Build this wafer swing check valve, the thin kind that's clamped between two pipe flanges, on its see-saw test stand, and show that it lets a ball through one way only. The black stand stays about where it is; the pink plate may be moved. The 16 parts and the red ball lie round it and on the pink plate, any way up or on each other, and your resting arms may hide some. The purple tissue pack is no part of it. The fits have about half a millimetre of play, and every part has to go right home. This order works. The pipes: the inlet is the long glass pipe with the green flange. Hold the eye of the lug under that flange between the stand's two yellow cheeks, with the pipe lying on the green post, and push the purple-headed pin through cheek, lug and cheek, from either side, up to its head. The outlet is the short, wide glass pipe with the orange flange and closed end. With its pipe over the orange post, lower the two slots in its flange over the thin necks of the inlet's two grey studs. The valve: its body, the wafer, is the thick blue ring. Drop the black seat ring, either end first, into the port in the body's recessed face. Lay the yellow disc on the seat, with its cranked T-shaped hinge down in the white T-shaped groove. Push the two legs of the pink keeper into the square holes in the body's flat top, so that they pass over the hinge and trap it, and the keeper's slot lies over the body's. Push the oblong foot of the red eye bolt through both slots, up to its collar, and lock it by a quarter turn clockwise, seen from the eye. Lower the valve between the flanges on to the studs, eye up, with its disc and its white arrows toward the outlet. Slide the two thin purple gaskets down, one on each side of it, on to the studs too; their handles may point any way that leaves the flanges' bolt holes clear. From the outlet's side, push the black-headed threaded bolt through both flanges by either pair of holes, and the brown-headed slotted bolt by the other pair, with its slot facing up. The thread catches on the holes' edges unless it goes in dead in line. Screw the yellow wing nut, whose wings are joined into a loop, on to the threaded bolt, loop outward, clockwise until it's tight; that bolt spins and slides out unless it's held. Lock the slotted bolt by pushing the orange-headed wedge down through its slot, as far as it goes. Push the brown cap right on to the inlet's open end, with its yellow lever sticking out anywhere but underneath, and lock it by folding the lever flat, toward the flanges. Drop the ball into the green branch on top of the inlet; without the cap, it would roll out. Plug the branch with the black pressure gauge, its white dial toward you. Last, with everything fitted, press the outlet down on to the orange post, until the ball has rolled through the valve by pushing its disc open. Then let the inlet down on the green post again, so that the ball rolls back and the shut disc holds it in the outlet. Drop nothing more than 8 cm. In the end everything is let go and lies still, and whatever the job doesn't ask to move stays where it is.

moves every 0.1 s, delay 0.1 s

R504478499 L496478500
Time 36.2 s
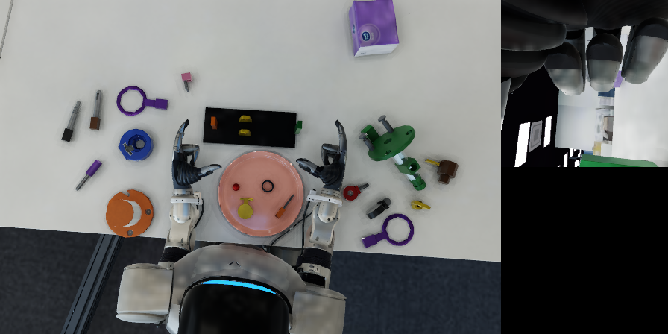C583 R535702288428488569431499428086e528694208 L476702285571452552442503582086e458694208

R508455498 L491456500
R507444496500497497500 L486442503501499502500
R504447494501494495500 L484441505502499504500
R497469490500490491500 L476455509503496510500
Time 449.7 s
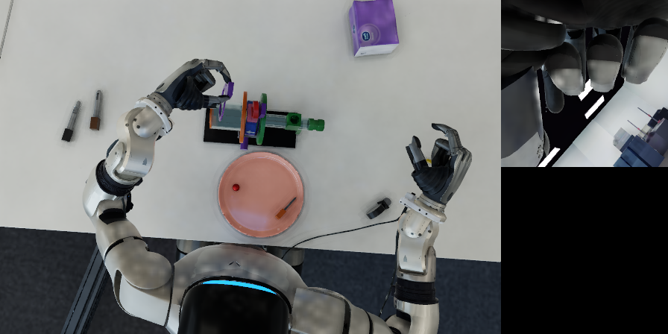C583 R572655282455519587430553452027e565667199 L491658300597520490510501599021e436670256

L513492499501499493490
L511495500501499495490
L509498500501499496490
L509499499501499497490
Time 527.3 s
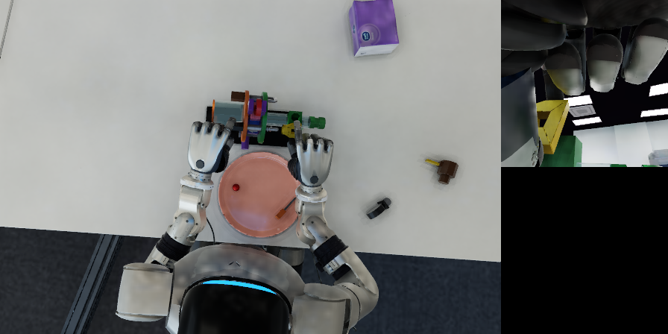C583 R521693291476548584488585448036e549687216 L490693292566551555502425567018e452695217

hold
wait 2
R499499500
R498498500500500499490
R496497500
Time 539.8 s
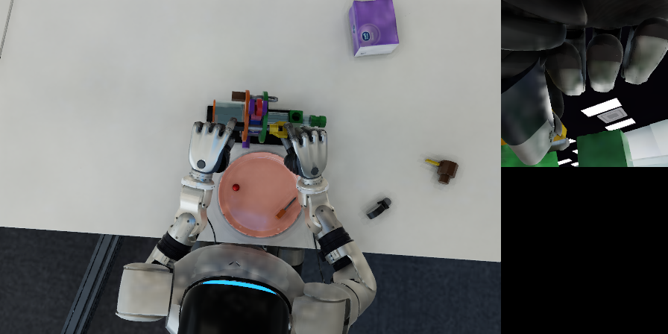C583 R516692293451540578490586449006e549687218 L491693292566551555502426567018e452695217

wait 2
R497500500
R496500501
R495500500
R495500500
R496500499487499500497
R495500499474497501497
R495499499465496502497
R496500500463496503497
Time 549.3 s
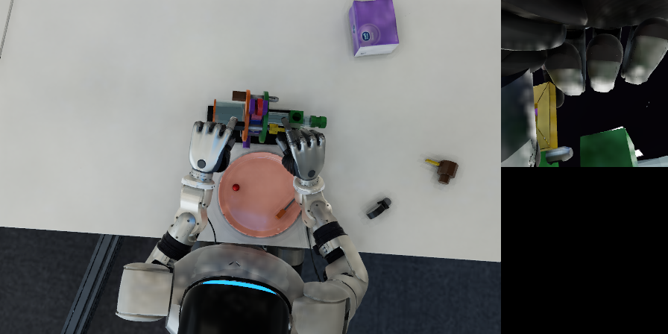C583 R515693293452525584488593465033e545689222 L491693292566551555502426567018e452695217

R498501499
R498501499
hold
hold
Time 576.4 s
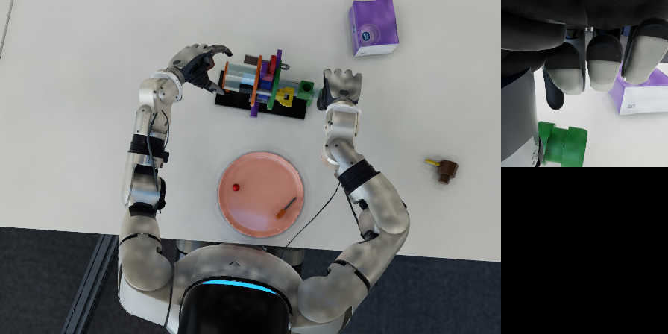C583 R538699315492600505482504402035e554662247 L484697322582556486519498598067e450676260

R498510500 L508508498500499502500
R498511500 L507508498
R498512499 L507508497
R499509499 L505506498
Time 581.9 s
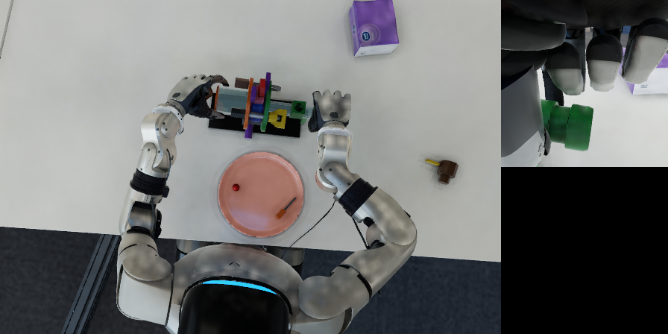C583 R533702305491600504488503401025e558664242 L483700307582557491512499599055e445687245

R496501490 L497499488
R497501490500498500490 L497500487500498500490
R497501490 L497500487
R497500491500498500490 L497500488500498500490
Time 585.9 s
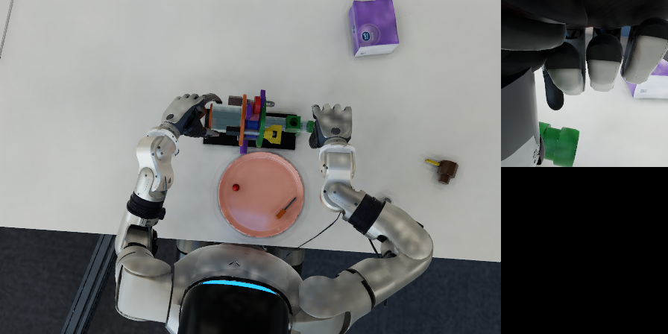C583 R535695293494600506497505400033e565658233 L481700298582557495507498600055e443690236

R496476474509478503500
R492481479509477505508
R491484482509477506508
R490489483508477507514
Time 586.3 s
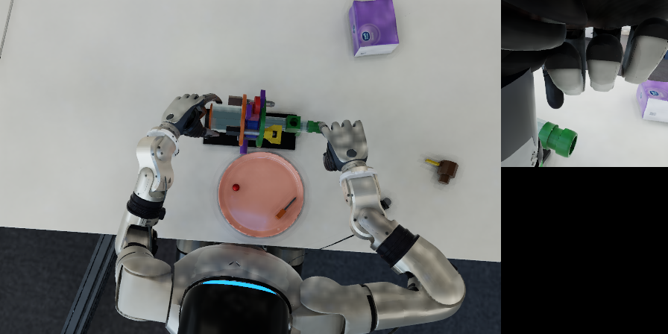C583 R535688284489598513521515403039e570650221 L481700298582557495507498600055e443690236

R491491483508478508512
R491495484508479507516
R491497484508479506512
R489502484510480503516
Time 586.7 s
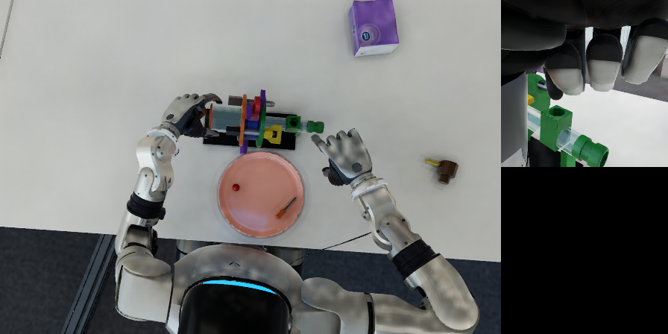C583 R532685279479596519540526412055e570645215 L481700298582557495507498600055e443690236

R489506482511481499512
R487513483511484494516
R485516484512487489512
R482521487512490486511
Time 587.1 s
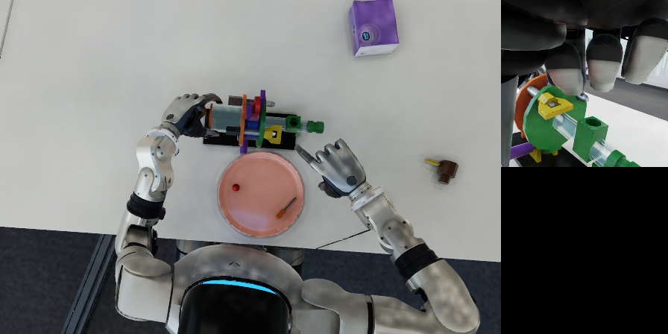C583 R528687273476593527559536427076e570645214 L481700298582557495507498600055e443690236

R481523489512493483507
R480526493511495481500
R481528495510496480500
R480532497508496480500
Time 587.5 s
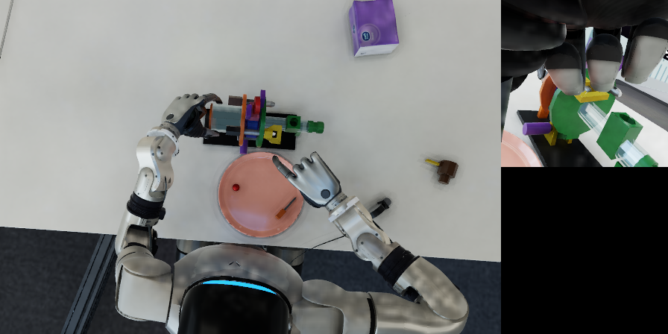C583 R519696270494592539573531439083e570655216 L481700298582557495507498600055e443690236

R479535498506496479500
R487527498504497485500
R490525500502497488500
R491524501501497491500
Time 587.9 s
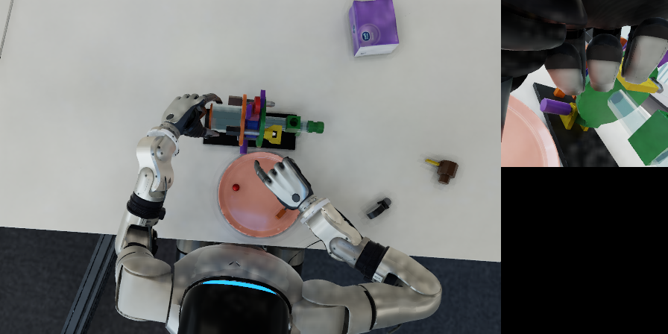C583 R514705271508589545580521444083e567665220 L481700298582557495507498600055e443690236

R486525502500496493500
R490522501499496494500
R492519500499497495500
R493515498499497496500
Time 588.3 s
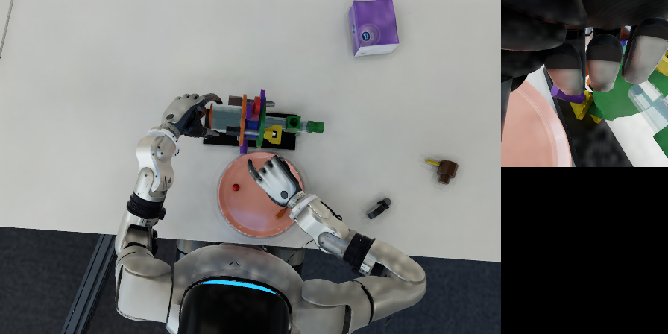C583 R510711273513588547583516447083e564671223 L481700298582557495507498600055e443690236

R494511497499498497500
R495508499
R495507501
R495507503499498499500
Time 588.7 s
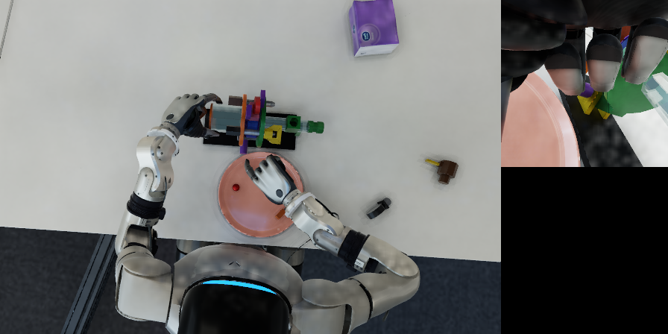C583 R509714274516587547584513448083e562673225 L481700298582557495507498600055e443690236

R496507503
R495507502
R496506499
R496504497
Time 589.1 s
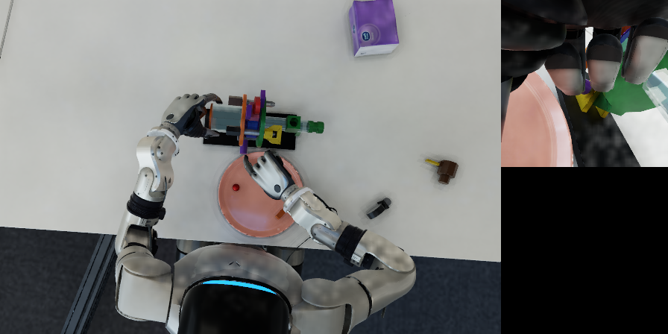C583 R508716276517586548585512449083e561674226 L481700298582557495507498600055e443690236

R497503495
R497503495
R497503496
R497503496
R498502496
R498502497
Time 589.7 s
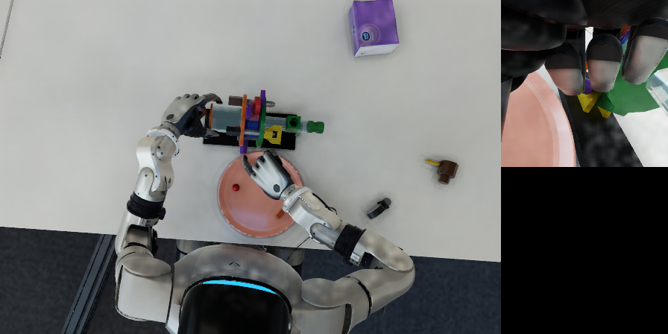C583 R508716276516586548585512449083e561674227 L481700298582557495507498600055e443690236

R498501498
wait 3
L500499500
hold
hold
L500498500
R500500501
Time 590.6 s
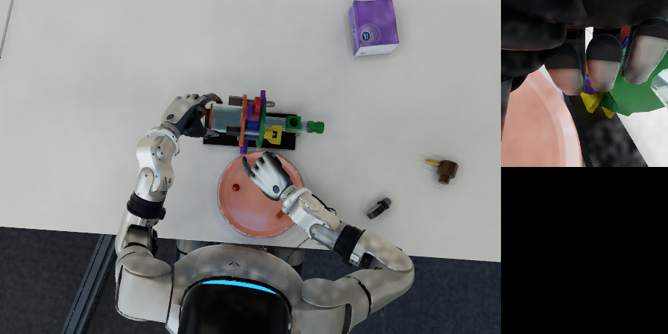C583 R507716275516587547585512449083e560674226 L481700298582557495508498600055e443690236

R500500503500499500500
R500501504
R500500506
R502500506
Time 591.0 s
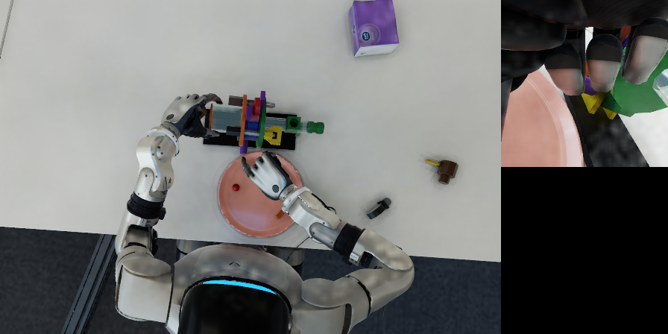C583 R507717275515587546586512450083e560674227 L481700298582557495507498600055e443690236

R502499506
R502499507
R502498508
R502498506
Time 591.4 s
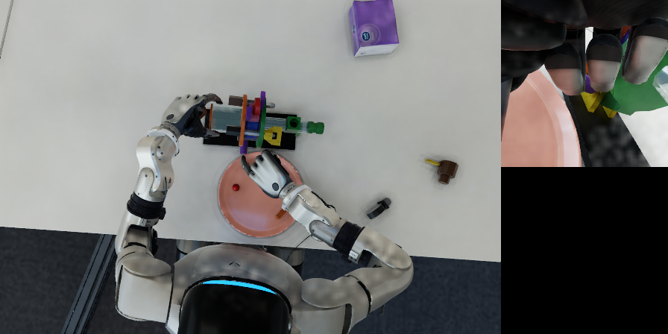C583 R507717276515588546586511450083e560674228 L481700298582557495508498600055e443690236

R502498505
R501498504
R502498504
R502498504
R502499503
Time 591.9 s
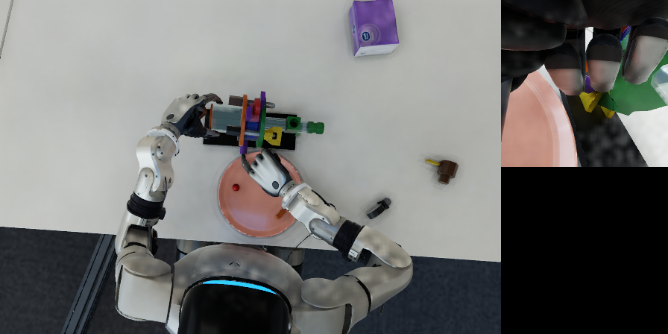C583 R507717277515588546586512451083e560674228 L481700298582557495508498600055e443690237

R502499503
R502499503
R501499502
R501499502
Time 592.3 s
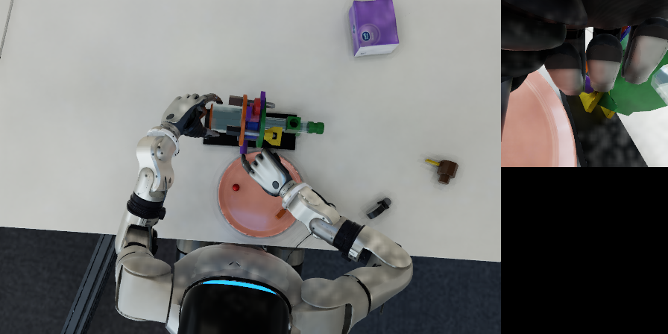C583 R507717277515587546586512451083e560674228 L481700298582557495508498600055e443690237

R501499502
R501499502
R501499502
R501499502
R501499501
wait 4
R500499501
R501499502
R500499502
R499499503
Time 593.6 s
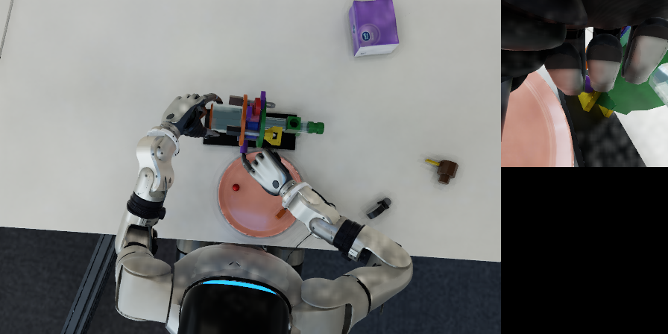C583 R507717277515587546586511450083e560674228 L481699298582557495508498600055e443690237

R500498503
R501498503
R500498502
R500499503
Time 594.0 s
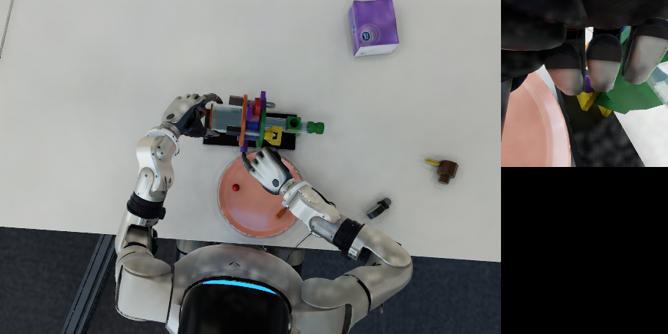C583 R507717278515587546586511450083e560674229 L481699298582557495508498600055e443690237

R500499503
R500499502
R501499502
R501499502
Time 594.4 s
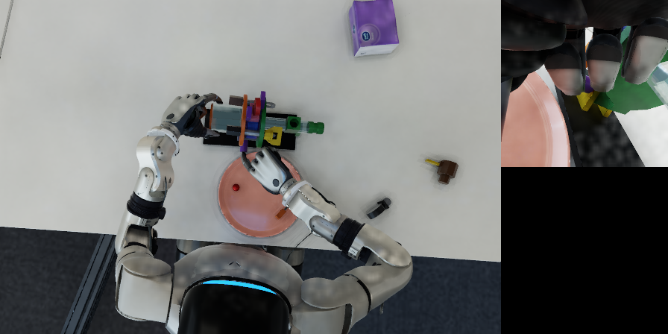C583 R507717278515587546586511451083e560674229 L481699298582557495508498600055e443690237

R500499502
R500499502
R500499502
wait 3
R501500502
R500499502
R500498503
R501499503
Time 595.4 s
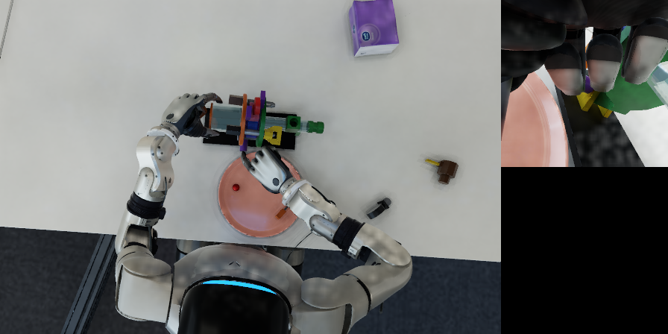C583 R507717279515587546586511451083e560674229 L481699298582557495507498600055e443690237

R501499503
R501499503
R501499502
R501499502
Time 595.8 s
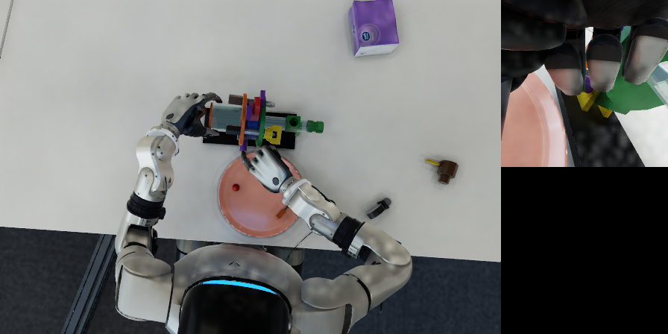C583 R507717279515588546587511451083e560674229 L481699298582557496507497600055e443690237

R501499502
R501499502
R501499502
R501499502
R501499502
R501499502
R501499502
R501499502
R501499502
R501499502
R501499502
R501499502
R501499502 L500502500
R501499502 L500502501
R501499502 L500503501
R501499502 L500504501
R501499501 L500503501
L500503501
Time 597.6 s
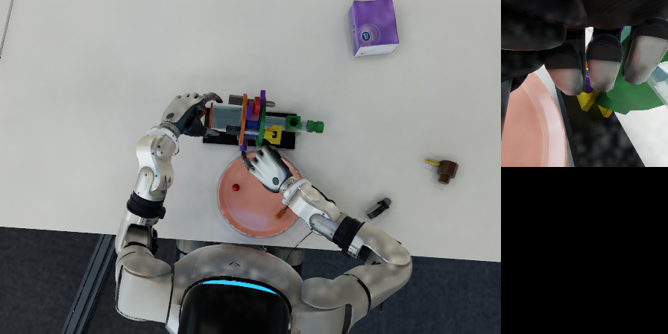C583 R507717279515588546586511451083e560674229 L481700299582558495508497600055e443690237

R501499500 L500502500500499500516
R501499499 L500502500500499500516
L500502500500499500514
R500500498 L500500502
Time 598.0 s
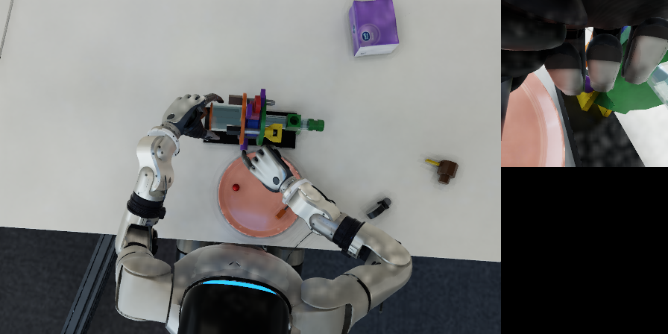C583 R507717279515587546586511450083e560674229 L481701298582557493509499600064e443690237

R499500497 L499500503
R499500497 L499500502
R499500497 L499499502
R498501498
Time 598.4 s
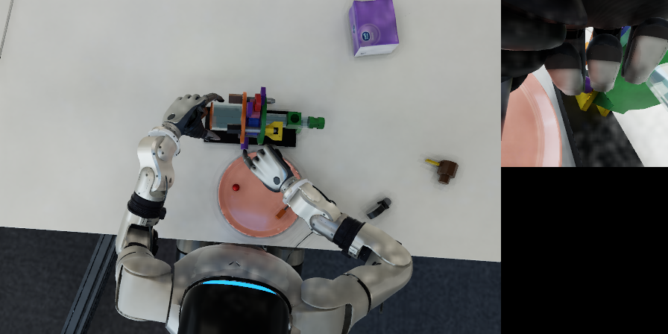C583 R508716279516587546585512449083e560674229 L481701298582557494508499600065e443690236

R498501498
R498501498
R498501498
R498501498
R499501498
R499501498
R499501498
R499502498
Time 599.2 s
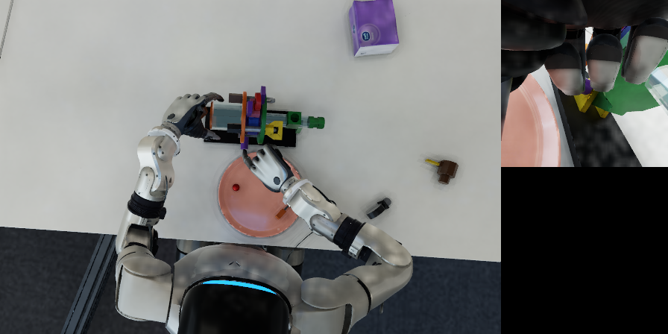C583 R507716279515587547586512450083e560674229 L481701298582557495508498600065e443690237

R500502498
R500502498
R500502498
R499499489 L490493501
R498496480 L481485501501499500500
R498496483 L481473505505497502500
R498498491 L488464508509495504500
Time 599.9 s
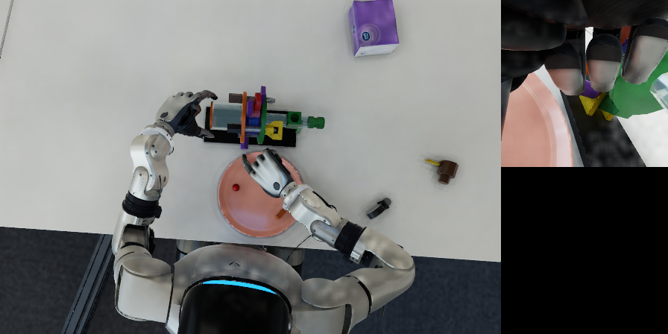C583 R507715276515587546586512450083e561674227 L477697299581558497506497600065e441689237

R500500497 L492469508508495504500
R500501498 L491471509511493506500
R501502498 L491472510514492507500
R501502498 L492471511518492508495
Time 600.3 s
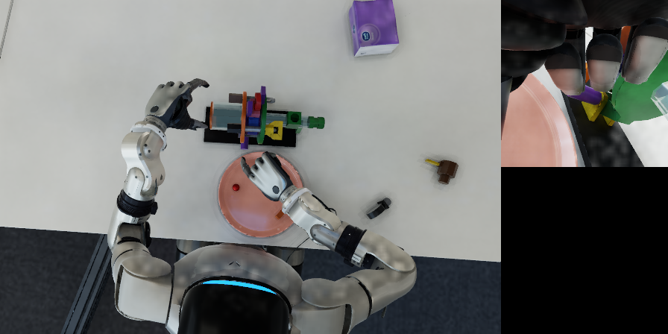C583 R507715275515587547586512450084e561674226 L474685303577562511500482598065e440687240

R500501498 L494474510519493509495
L495478508519494509500
L496480506520495509500
L499484503520496508489
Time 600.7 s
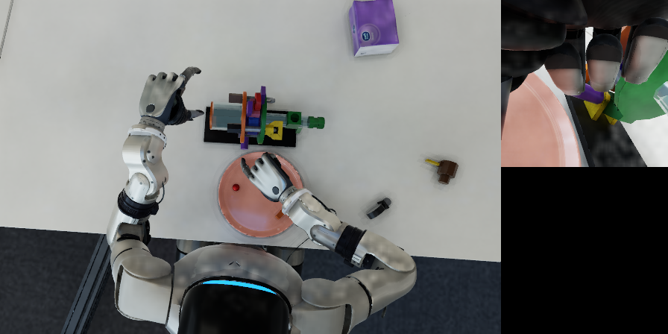C583 R507715274515587546586512450084e561674226 L473677305571564529496463593063e440687241

L500487501520497508489
L503491498520498507484
L505493496521500507489
L507497493521501507495
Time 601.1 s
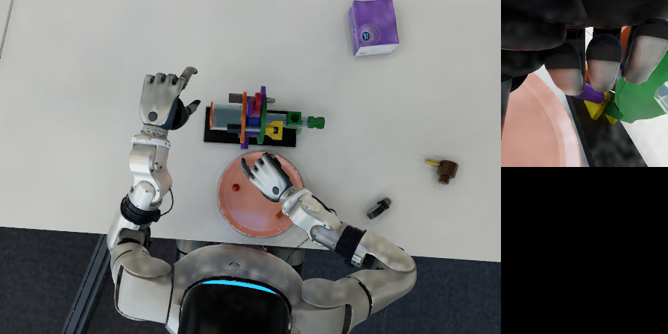C583 R507715274515587546586512450084e561674226 L473673306565560547497441581044e440688238

L509500491521502506500
L511505488521503505490
L513508486521504504490
L514514483521505504495
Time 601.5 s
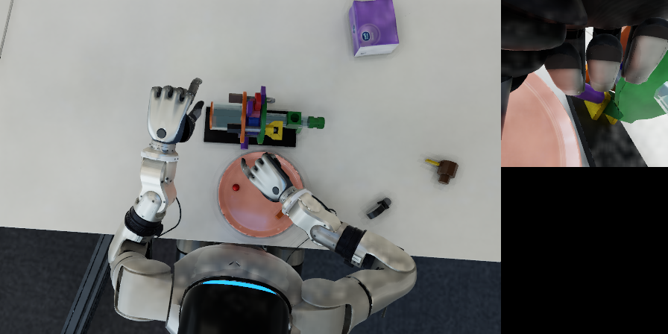C583 R507715274515587546586512450084e561674226 L476673303562550560502422563033e440690231

L516517480521506503500
L517524477520507502500
L516526477518508501500
L512522482512506501500
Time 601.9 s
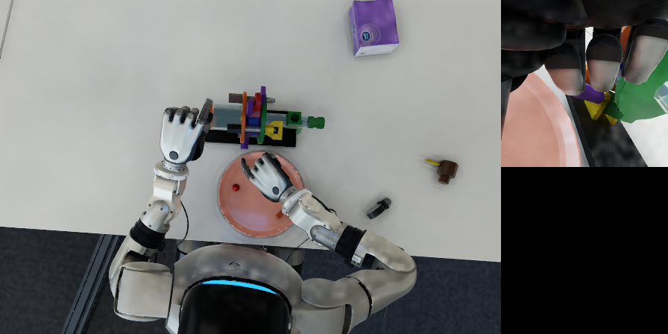C583 R507715274515587546586512450084e561674226 L480679297565535567507409541031e440692223

L510521485508505501500
L508520487506504500500
L507521488504504500500
L505518490503503500500
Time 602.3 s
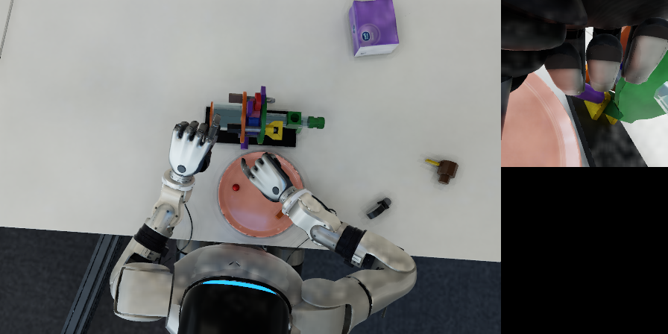C583 R507715274515587546586512450084e561674226 L483685292568527568509405528031e441692220

L504516491502502500500
L504514492501502500500
L504513493501502500500
L504513493501502500500
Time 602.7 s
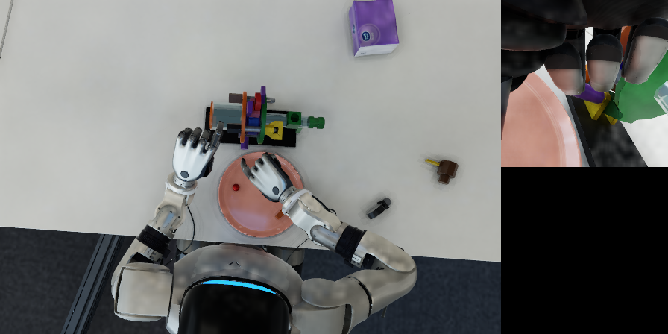C583 R507715274515587546586512450084e561674226 L484688290570524568510403524031e442692219

L504513493
L503511494501502500500
L503508495
L502507497
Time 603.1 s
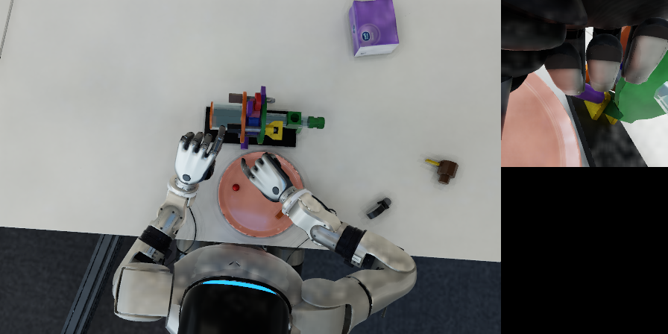C583 R507715274515587546586512450084e561674226 L485691289571522567510403521031e442692219

L502505497
L502504497
L502504497
L502504497
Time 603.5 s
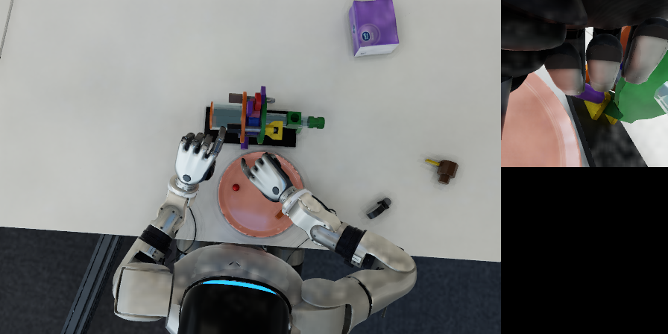C583 R507715274515587546586512450084e561674226 L485691289571521567510403520031e442692219

L501503498
L500503499
hold
hold
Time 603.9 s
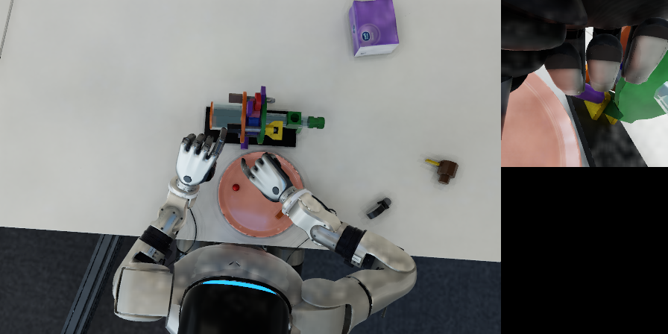C583 R507715274515587546586512450084e561674226 L485692288571522567510403521031e443692219

hold
hold
L504501503
L507502506499500500500
L506502506
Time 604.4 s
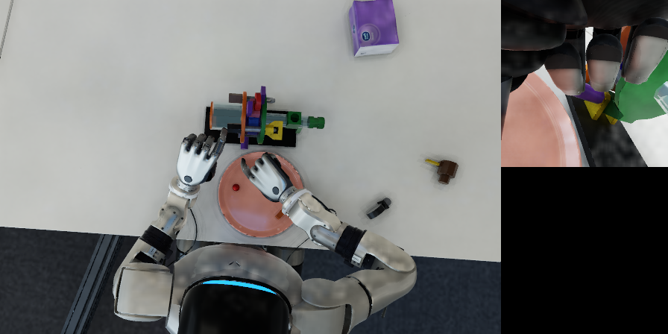C583 R507715274515587546586512450084e561674226 L486692288572522566510403522031e443693219

L506502505
L505502506
L506501506
L506502506
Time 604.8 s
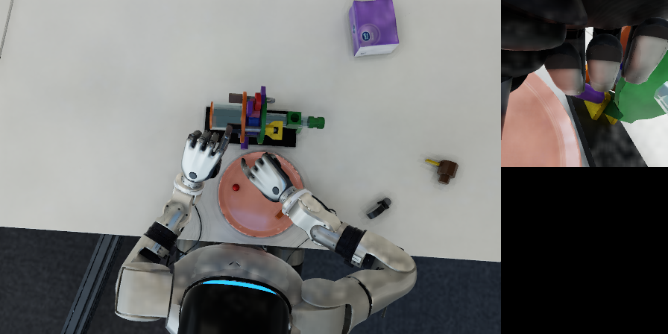C583 R507715274515587546586512450084e561674226 L488693290572522566510403522031e445693221

L506502506
L505502505
L503501503
hold
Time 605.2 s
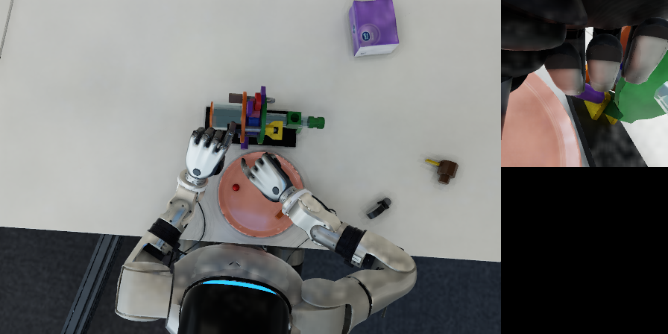C583 R507715274515587546586512450084e561674226 L490694292572523566510403523031e446694223

L501498501500499500471
L501498501500499500471
L500499501500500501486
L500500500500500501486
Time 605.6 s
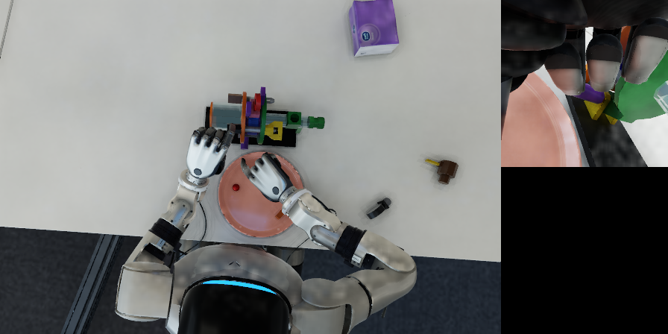C583 R507715274515587546586512450084e561674226 L490694292571523566510403523017e446694223

L500500500500500500486
hold
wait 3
R501485498497502507500
R502470496495504514500
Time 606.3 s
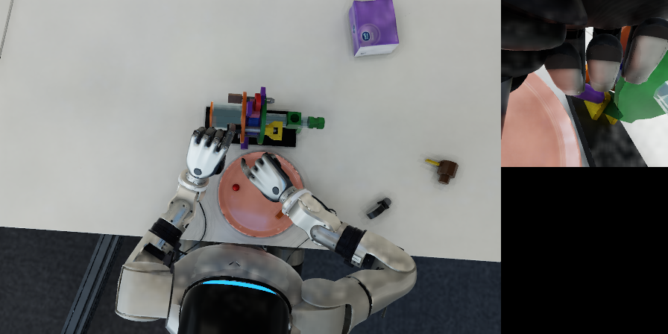C583 R507714274515587546586512450084e562673226 L490694292571523566510403523017e446694223

R501464497494505521500
R497467499495505523500
R497472501495504523500
R499475502495504523500
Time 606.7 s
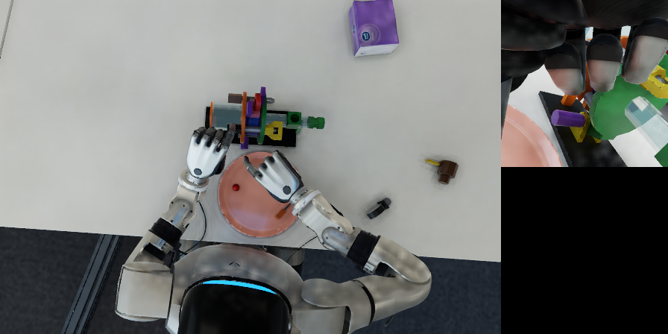C583 R508704273498591541579526444084e565668223 L490694292571523566510403523017e446694223

R500477503495503523495
R499479503496502524495
R499480504496501523500
R501482505495502523500
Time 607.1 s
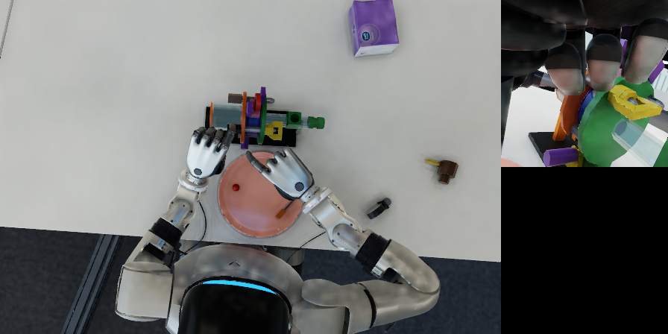C583 R508695274472589536566545440081e567665221 L490694292571523566510403523017e446694223

R502482506494502523494
R502483506494502523494
R502482507494502522490
R502483508494502522493
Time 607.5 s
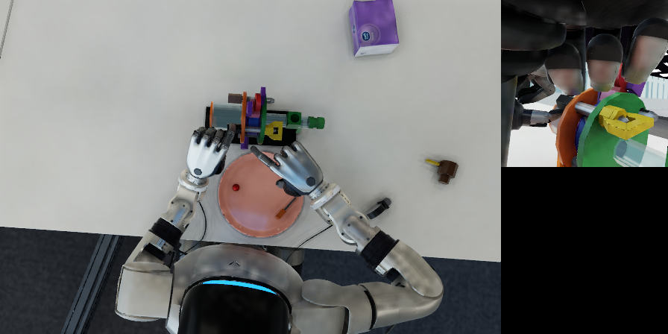C583 R508690275453582531554555436073e567664220 L490694292571523566510403523017e446694223

R502482509493502522500
R502482510492503522500
R501480513490504522486
R501478515490505521486
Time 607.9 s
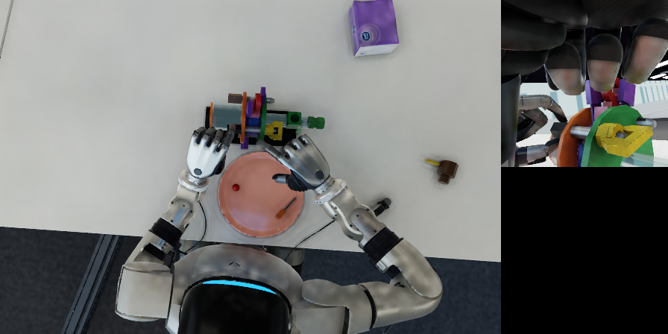C583 R508685277435571525538560430064e567664221 L490694292571523566510403523017e446694223

R501478520487507517487
R501478522485509514494
R501481527484512508494
R500483528484514505500
